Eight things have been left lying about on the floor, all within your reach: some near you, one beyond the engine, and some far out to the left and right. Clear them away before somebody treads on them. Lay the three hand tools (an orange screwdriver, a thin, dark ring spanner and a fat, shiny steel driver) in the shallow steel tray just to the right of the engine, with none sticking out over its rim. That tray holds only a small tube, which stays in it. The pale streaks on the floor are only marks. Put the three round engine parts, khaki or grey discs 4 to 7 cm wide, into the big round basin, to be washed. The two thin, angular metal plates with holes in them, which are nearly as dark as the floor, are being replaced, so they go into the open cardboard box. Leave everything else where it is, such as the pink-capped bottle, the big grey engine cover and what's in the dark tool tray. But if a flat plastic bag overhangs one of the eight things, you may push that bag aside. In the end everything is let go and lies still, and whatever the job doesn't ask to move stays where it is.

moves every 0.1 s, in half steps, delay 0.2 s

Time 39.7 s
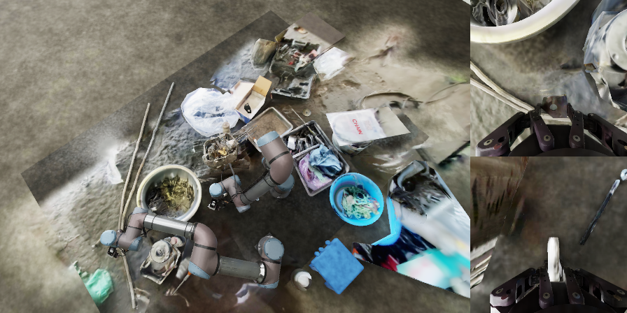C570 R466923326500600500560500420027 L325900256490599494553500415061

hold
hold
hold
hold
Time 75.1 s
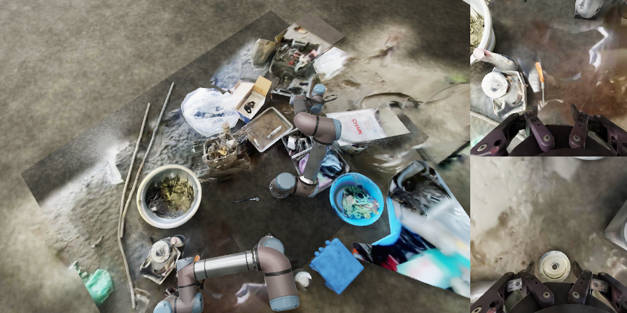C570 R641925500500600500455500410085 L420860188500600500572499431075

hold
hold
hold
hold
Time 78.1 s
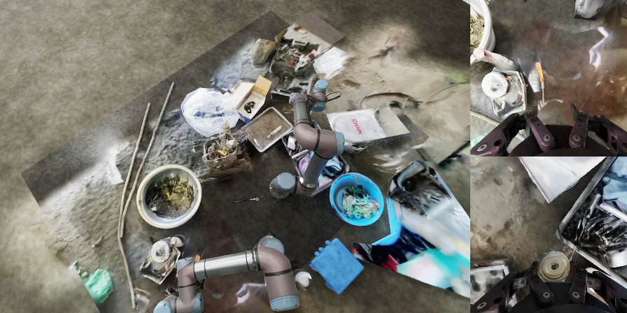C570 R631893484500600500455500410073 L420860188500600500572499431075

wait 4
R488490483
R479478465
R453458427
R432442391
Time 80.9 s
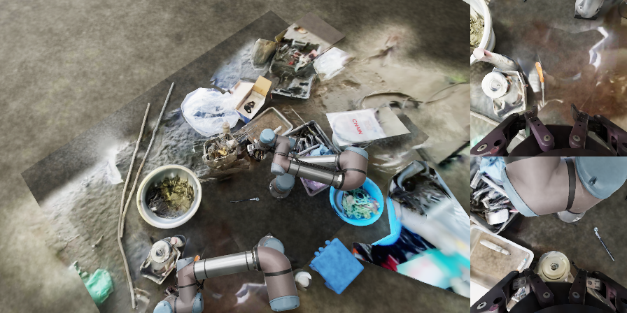C570 R537873389498600501455500410073 L420860188500600500572499431075

R274486355
R270490356
R268496361
R266504364
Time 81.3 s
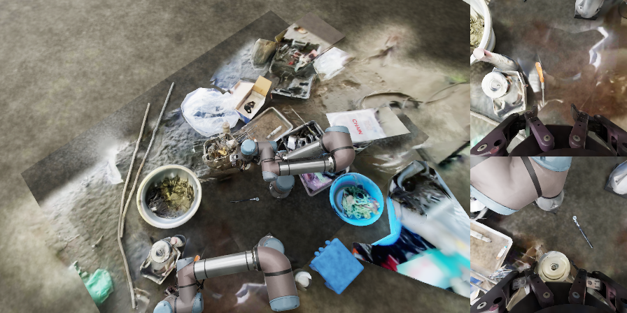C570 R507870370498600500455500410073 L420860188500600500572499431075

R264512371
R261520374
R259532381
R259542387
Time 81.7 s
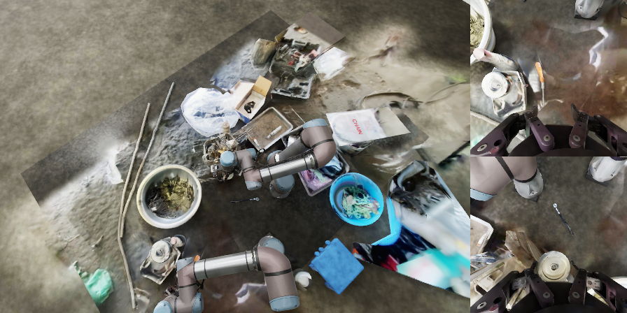C570 R479870354498600500455500410073 L420860188500600500572499431075

R259556393
R260566397
R264584404499500498490
R268598409
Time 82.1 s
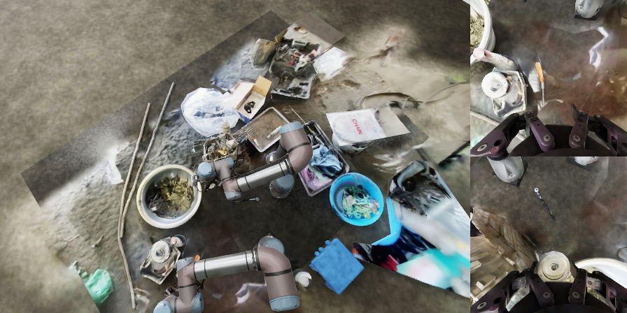C570 R451874340498600500455500410073 L420860188500600500572499431075

R278624417
R289644424
R322666437
R350680447
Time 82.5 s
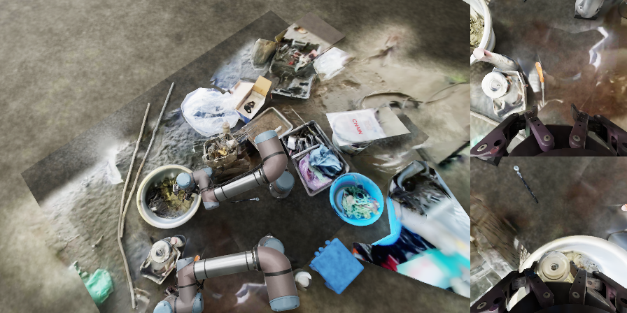C570 R423885329499600500455500410073 L420860188500600500572499431075

R393666464
R428648476
R458614486
R476584490
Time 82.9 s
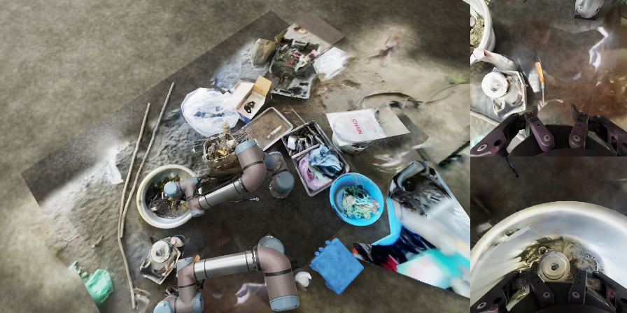C570 R404905323499600500455500410073 L420860188500600500572499431075

R488554495
R493532496
R497518497499500498514
R499512498499500498511
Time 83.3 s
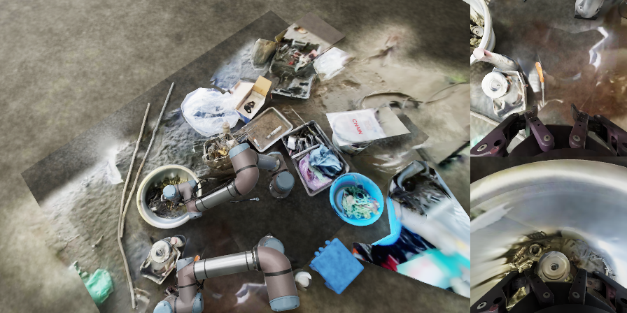C570 R400916321499600500455500410073 L420860188500600500572499431075

R499506498499500498511
R500504500499500498511
R500502500500500500506
hold
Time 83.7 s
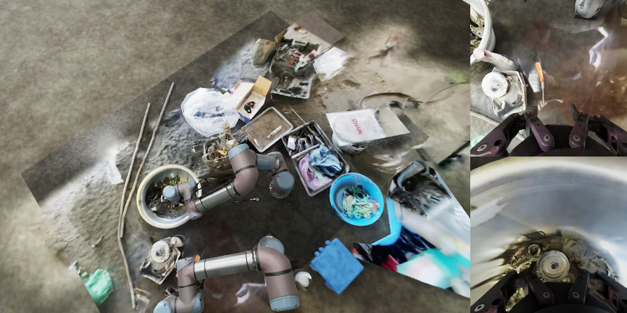C570 R400917321500600500455500410082 L420860188500600500572499431075

hold
hold
hold
hold
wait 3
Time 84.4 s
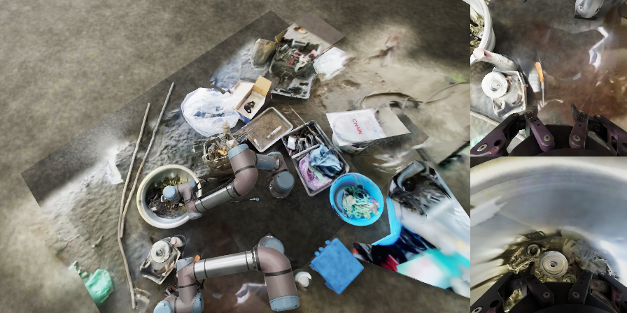C570 R400918321500600500455500410084 L420860188500600500572499431075

hold
R502474499 L502484506
R504452499 L502466512502498499500
R523410499499496498500 L503458537505494496500
R539376499499494498500 L503452560509488495500
R577356498499488496500 L504474582511484495500
R608346499499484496500 L506496594512482492500
R644358498500480494496 L506542596512480492500
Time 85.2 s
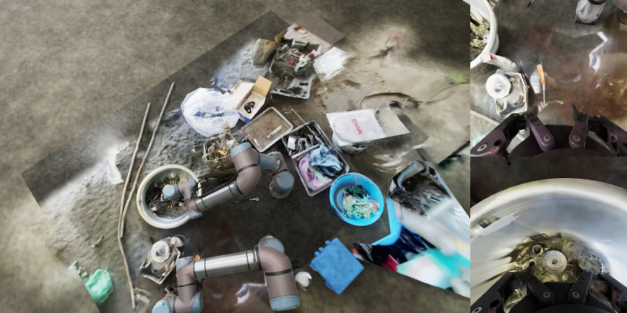C570 R402909321500600500456500410084 L421856191502600501574500433075

R669372499500476494500 L508580594514480490500
R688390499500472494493 L507620579514482490495
R701406500500470492493 L504646568512484492495
R711426501500468492494 L505666551512484490493
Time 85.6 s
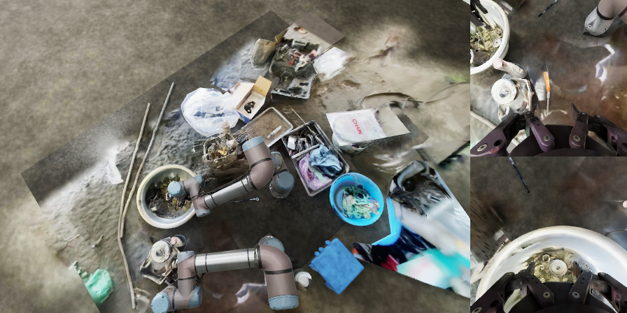C570 R415893321502600500462501407084 L421857201504600506578500438075

R716442502499466490495 L503676539512486490490
R722466502499464490495 L506680525512486490494
R724486501499462490495 L507682515512488490500
R724510501497462490494 L507670510508490493500
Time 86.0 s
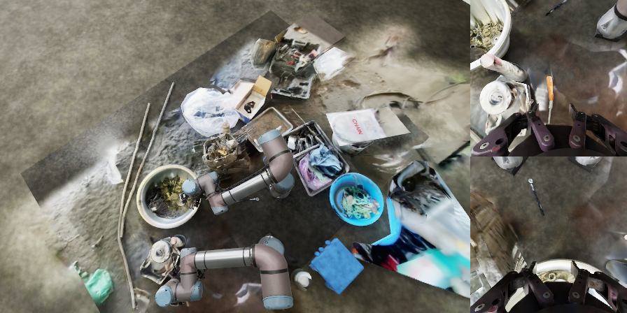C570 R442881321505600501476502403077 L422878209508599512583500444069

R722530502497464490494 L511658507506490494500
R718550503497466490495 L511628507505494496500
R716566502497466490495 L509604508503496497500
R706588503498470492500 L506570506
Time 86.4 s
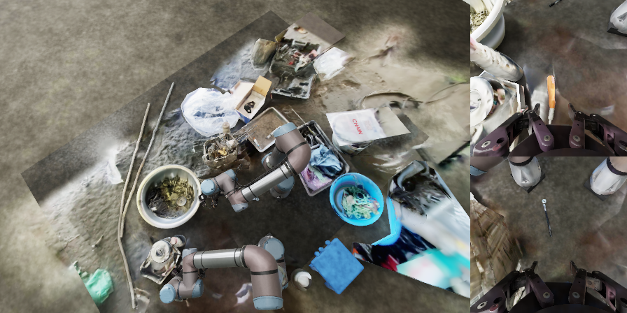C570 R465880321508600501490502401073 L422896211510598516585500447066

R695606502498472492500 L506544505
R666624502498476494500 L503524503
R639636504498482494500 L502512501
R599626503499488496500 L501506502
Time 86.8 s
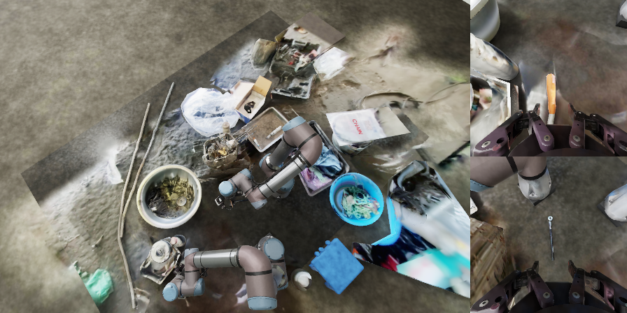C570 R494890321512599501504501400069 L423908211511598517586500449066

R568610502499492498500 L501504502
R542578502
R523548501
R513528500
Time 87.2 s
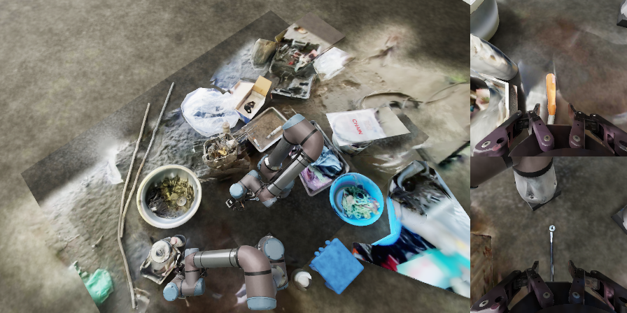C570 R507905322513599502511500401069 L423909211511598518586499449066

R506514500
R504506499
R502504499
hold
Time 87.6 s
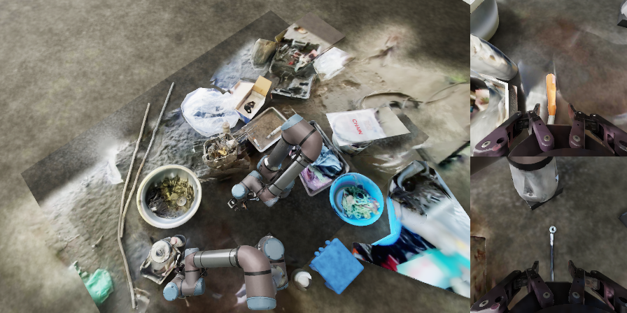C570 R509910322513599502511500401069 L423909212511598518586499449066

hold
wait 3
R515514502500500500469 L499520502500500500481
R531530505500502500469 L498542507500498500481
R537554505500502500461 L499564511500498500478
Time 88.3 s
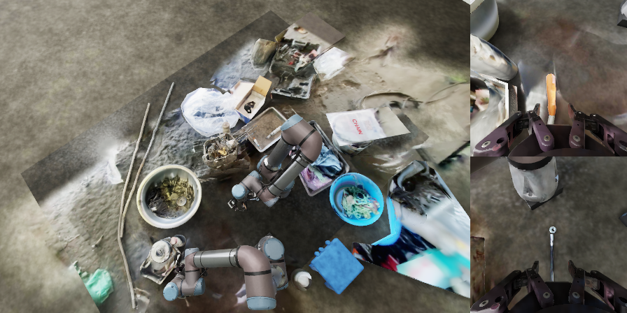C570 R509910322514599502511500401069 L423909212511598518586499449066

R537572505500502500461 L502580514
R528570504500502500475 L504574513500500500488
R522564504500500500490 L506564513
R513550502 L505548509
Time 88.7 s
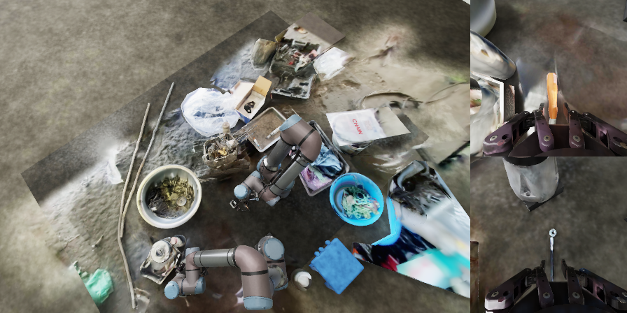C570 R513916322514599502511500401035 L423915213511598518586499449046

R509536502 L504536507
R505524503 L504524505
R502514501 L501514504
R502508501 L501508502
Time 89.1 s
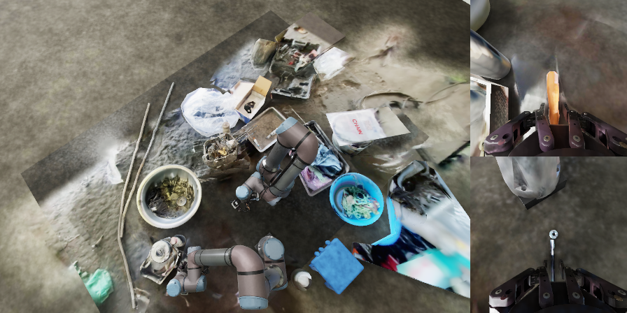C570 R515922322514599502511500401029 L424922214511598518586499449044

R502504499 L501504502
hold
hold
hold
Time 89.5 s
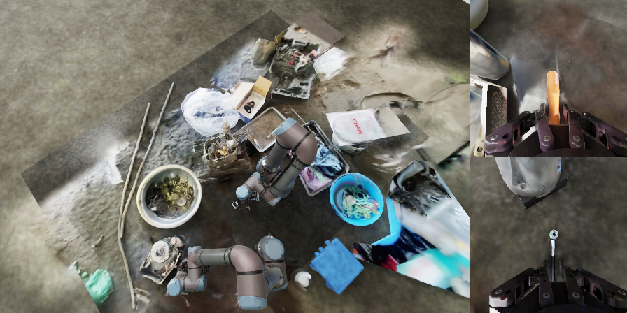C570 R515924323514599502511500401029 L424923214511598518586499449044

hold
R500500500500500500488 L500502500500500500490
R500500500500500500488 L500500500500500500490
R498500501500500500483 L500500500500500500485
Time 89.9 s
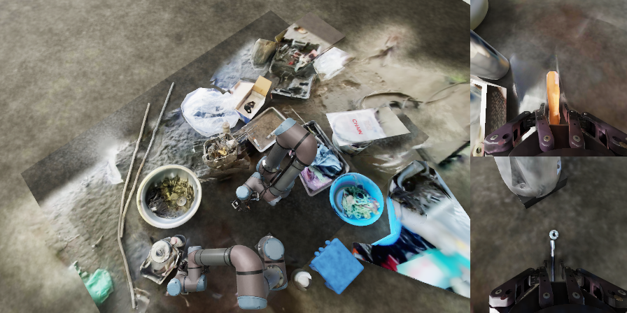C570 R516924322514599502511500401029 L424923214511598518586499449044

R498500501500500500483 L500500500500500500485
R498500501500500500488 L500500500500500500486
R500498500500500500490 L500498500500500500490
R498498501500500500488 L500498500500500500487
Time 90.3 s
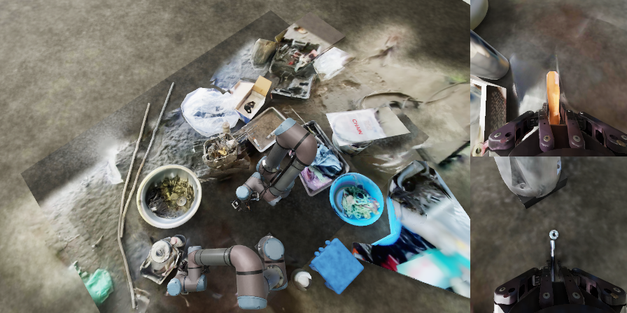C570 R516924322514599502511500401015 L424923214511598518586499449032

R500498500500500500489 L500496500500500500489
R500498500500500500491 L499496498500500500490
R500500500500500500491 L499496498500500500490
R499480502500500500491 L505478503500500500491
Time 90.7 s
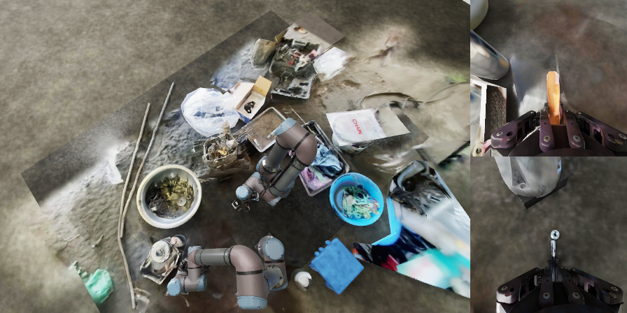C570 R516924323514599502511500401011 L424923214511598518586499449028

R497460503 L509458508
R501428516498492499490 L523432527
R507400529496486499490 L536412543
R515398542496480499490 L546414555500502500490
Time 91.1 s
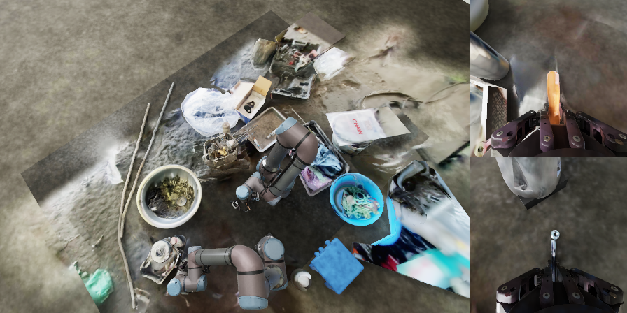C570 R515922323514599502511500401011 L424921214511598518586499449028

R523402549496476499490 L552422562
R520430540496480499490 L542444548
R515454529498486499490 L529466533
R509476516498492499490 L516480518
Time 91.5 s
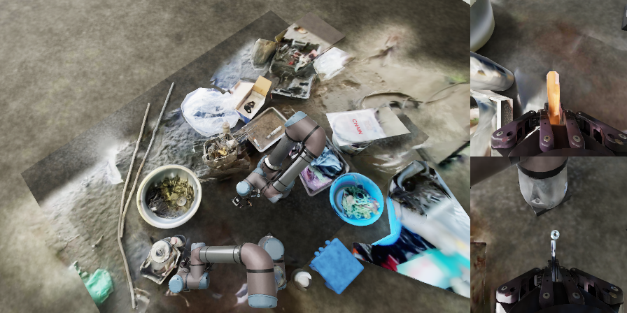C570 R517910327514599501518498402011 L429911220511598518586499449028

R504488507 L509490510
R503494503 L504496505
L503498503
hold
